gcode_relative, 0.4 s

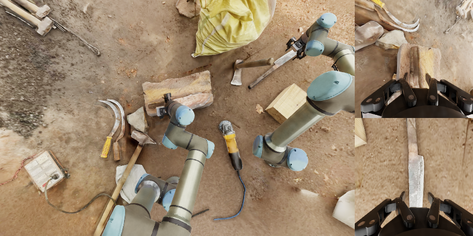R 582 -671 16, -8 -4 -100, 96 27 -9, 70. L 508 218 133, 44 21 -87, 90 -17 41, 58. Camera 312 210 1115, 9 -3 -100, -32 -95 0

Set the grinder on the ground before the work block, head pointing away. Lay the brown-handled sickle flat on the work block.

T1 G91 G1 X-0.4 Y0.6 Z19.4 A0.0 B0.0 C0.0 S70.2
T2 G91 G1 X-9.4 Y-4.3 Z18.1 A0.0 B0.0 C0.0 S58.1
